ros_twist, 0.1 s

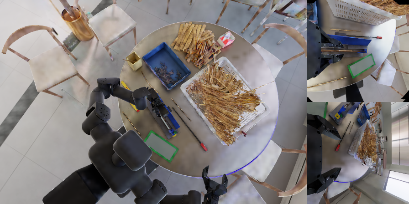R 383 -428 263, 76 34 -56, 40 -91 0, 108. L 332 75 182, -4 -43 -90, -100 9 0, 25. Camera 182 -24 1450, 13 16 -98, 78 -62 0

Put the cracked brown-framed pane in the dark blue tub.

right_twist: {linear: {x: 0.000, y: 0.000, z: 0.000}, angular: {x: 0.00, y: 0.00, z: 0.00}}
right_gripper: {position: 0.108}
left_twist: {linear: {x: 0.000, y: 0.004, z: -0.055}, angular: {x: 0.00, y: 0.00, z: 0.00}}
left_gripper: {position: 0.023}
